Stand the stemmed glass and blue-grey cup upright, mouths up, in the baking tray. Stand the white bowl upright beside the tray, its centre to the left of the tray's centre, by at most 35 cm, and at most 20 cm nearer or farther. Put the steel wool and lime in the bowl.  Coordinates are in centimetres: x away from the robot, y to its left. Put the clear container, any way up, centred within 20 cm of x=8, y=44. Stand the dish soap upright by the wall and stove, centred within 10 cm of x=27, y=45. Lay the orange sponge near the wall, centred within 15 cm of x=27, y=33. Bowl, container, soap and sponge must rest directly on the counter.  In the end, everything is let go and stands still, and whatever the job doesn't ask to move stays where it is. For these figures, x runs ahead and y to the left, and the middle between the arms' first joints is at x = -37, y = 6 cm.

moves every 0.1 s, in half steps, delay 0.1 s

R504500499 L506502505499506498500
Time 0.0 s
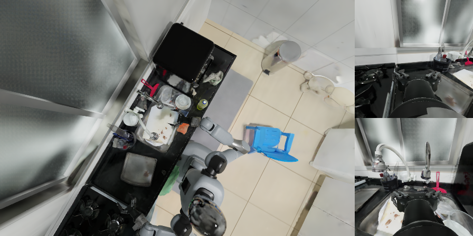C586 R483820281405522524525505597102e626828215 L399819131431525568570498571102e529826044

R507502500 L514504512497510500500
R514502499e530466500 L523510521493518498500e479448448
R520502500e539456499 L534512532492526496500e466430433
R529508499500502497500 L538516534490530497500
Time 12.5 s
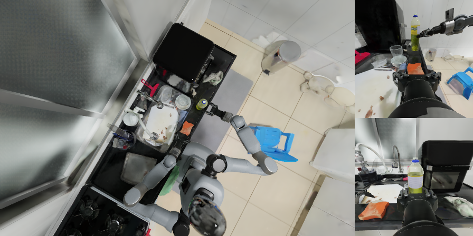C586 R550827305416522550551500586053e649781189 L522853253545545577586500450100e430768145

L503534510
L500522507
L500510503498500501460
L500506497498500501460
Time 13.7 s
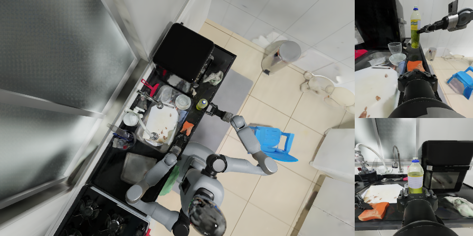C586 R550827305416522550551500586053e649781189 L524858255545546577586499449000e432772148

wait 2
L494488499
L492476499
L486456498
L488442497e485474469
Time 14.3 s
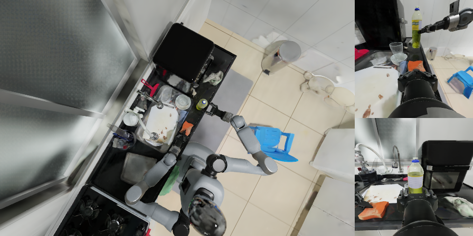C586 R550827305416522550551500586053e649781189 L521856255544547576587499450000e431770146

L490448497e487480472
L498458497
L503474498
L504486499
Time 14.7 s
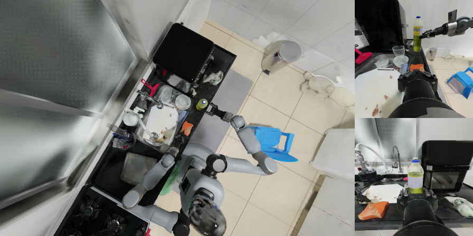C586 R550827305416522550551500586053e649781189 L518849254544547576587500450000e429765142

L506494498
L506494501
L507494500
L506494501
L504494499
L503496500
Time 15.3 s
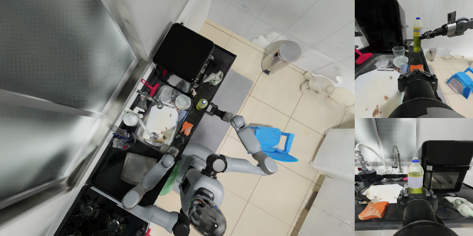C586 R550827305416522550551500586053e649781189 L519848254545547576586499450000e429765141

L503496500
hold
hold
hold
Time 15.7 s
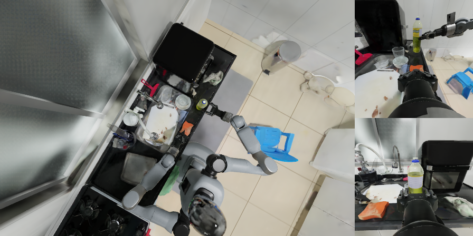C586 R550827305416522550551500586053e649781189 L519847254545546576586499450000e429765142

hold
L501504502503500500520
L504510502503500500520
L506518498497498500537
L504516502497498500525
L504516502500500500536
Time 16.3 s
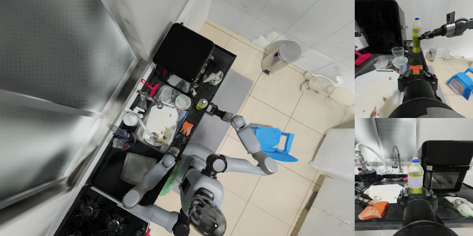C586 R550827305416522550551500586053e649781189 L520848254545546577586500450031e429766142

L502516503500500500525
L501518502498498501535
L504516502498498501524
L506516501498500501535
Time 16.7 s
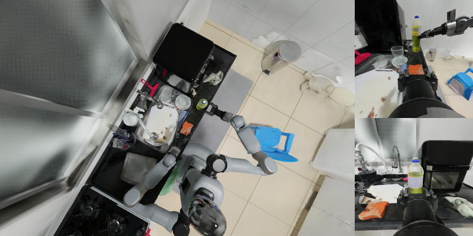C586 R550827305416522550551500586053e649781189 L522850255545545577587500450072e430768144

L504516502500500500525
L500518503500500500515
L498522501
L498518501
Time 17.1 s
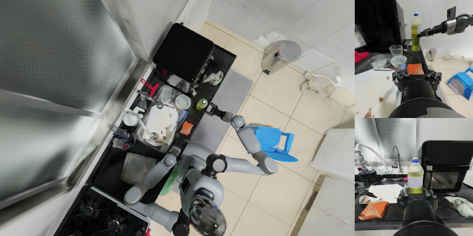C586 R550827305416522550551500586053e649781189 L523853255545545577586500450101e431770145

L498518501
L498518501
L498518501
L498518501
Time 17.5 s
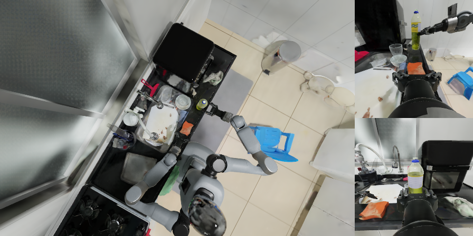C586 R550827305416522550551500586053e649781189 L523856255545545577586500450101e431772146

L498520501
L500516500
L500514500
L498514501
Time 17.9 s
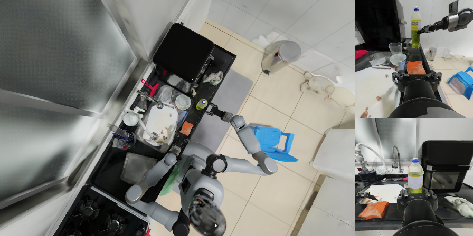C586 R550827305416522550551500586053e649781189 L523858255545545577586500449101e432773147

L498516501
L498512501
L497512500
L497512500
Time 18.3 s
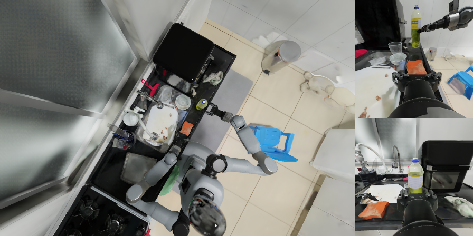C586 R550827305416522550551500586053e649781189 L523860256545545577586500450101e432774147

L499514498
L500512500
L499512498
L497512500
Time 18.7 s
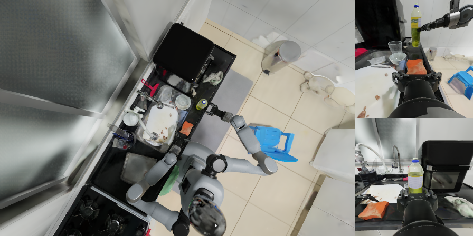C586 R550827305416522550551500586053e649781189 L523861256545545577586500450101e432775147

L497514500e504498509
L499516498e504498509
L500500500500500500500
L500500500
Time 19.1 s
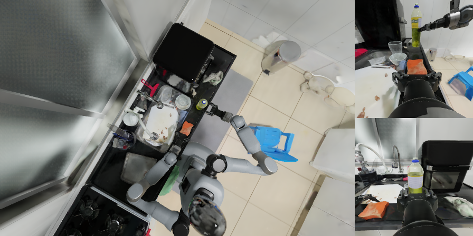C586 R550827305416522550551500586053e649781189 L523862256545544577586500450101e433775148

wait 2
L500500500
L500498500
L500498500500500500460
L500500500500500500460
L500500500500500500460
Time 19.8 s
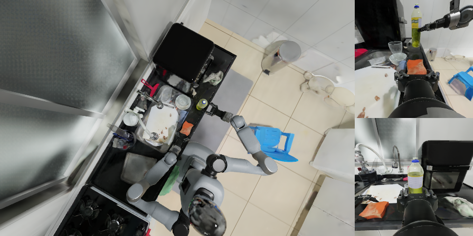C586 R550827305416522550551500586053e649781189 L523861256545544577586500450084e433775148

L499502498500500500460
L499502498500500500460
L499502498500500500460
L496490498
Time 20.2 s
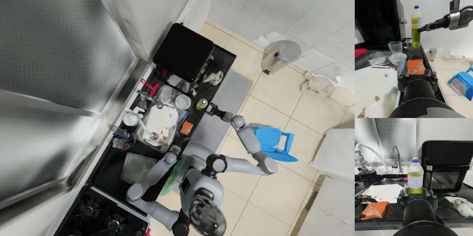C586 R550827305416522550551500586053e649781189 L523861256545544577586500450076e432774148

L494478495
L488458497
L485446496
L486450498
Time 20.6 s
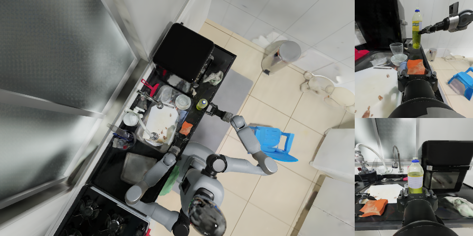C586 R550827305416522550551500586053e649781189 L521856256545545577587500450076e431771146

L490460497
L496478498
L498492501
hold
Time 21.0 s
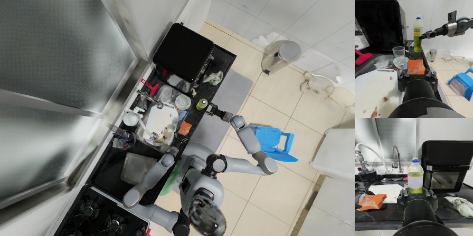C586 R550827305416522550551500586053e649781189 L519850255545544578586500450076e429766143

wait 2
L495496496
L488494491
L473490480500502500490
L463488473
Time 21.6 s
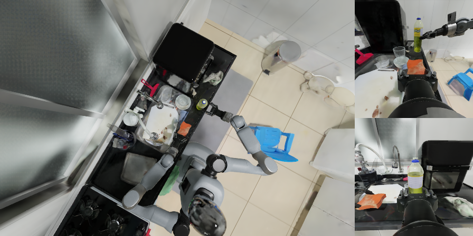C586 R550827305416522550551500586053e649781189 L517849254546544577586499449076e429765140

R496500495500498500490 L453486470497502500490
R493500490500496500490 L456484468
R484500482500492500490 L452484469
R478502474502488499490 L453486467499502498490
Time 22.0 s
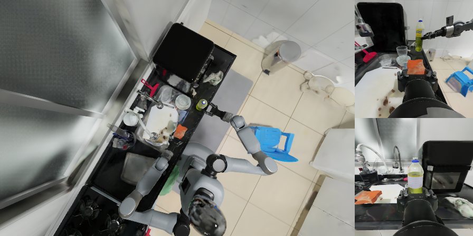C586 R549826304415521548550500587053e649781189 L508846248547545576586498448076e425760131

R468502464502484499490 L449482465
R462502456503484500490 L443482463499502498490
R460500453503482500490 L443482460
R471502464500486500490 L458486474500502500490
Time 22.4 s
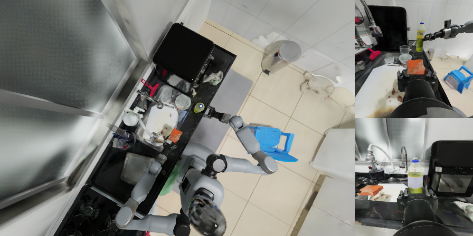C586 R543826297411521540540498592053e649780191 L497843240549545574585496447076e423755119

R471502467502486499490 L460486473500502500490
R465502459503484500490 L449482465499504498490
R460500453503482500490 L438482464
R471500467502488499490 L452486479
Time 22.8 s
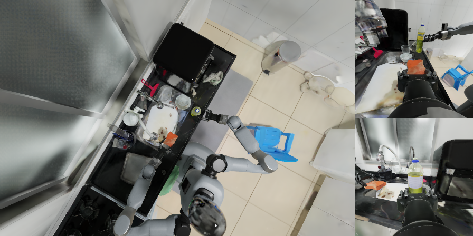C586 R536826290407520530530497595053e649780192 L488839233551546573583495444076e423752109

R471500467501486502490e499510508 L454488475498500501490
R466502458503482500490e498512511 L448484467497502500490
R461500454503482500490 L432482466497502500490e504498442
R471498467501488502490 L452488476e503504458
